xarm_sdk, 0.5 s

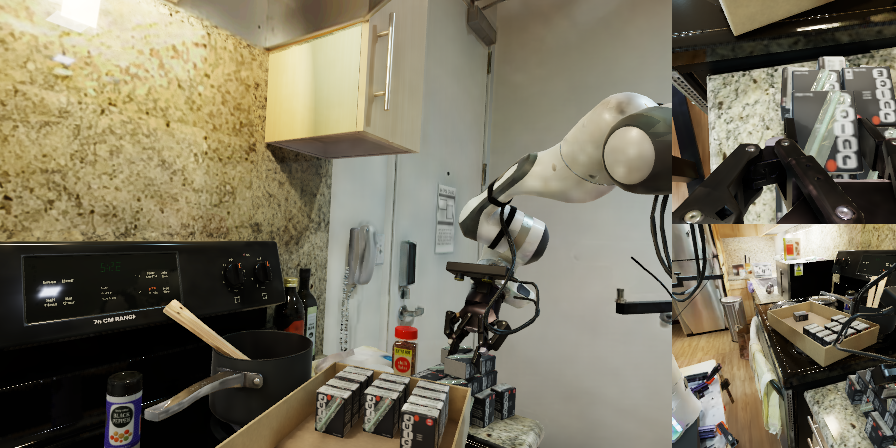R 471 -330 66, 18 60 -78, 95 -32 -3, 48. Camera 330 532 325, 46 -89 0, -89 -46 5
arm.set_servo_cartesian([471.4, -329.9, 66.2, -177.8, -38.6, 69.7])
arm.set_gripper_position(465)

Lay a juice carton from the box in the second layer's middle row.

arm.set_servo_cartesian([468.4, -344.6, 60.2, -179.5, -38.0, 71.5])
arm.set_gripper_position(354)
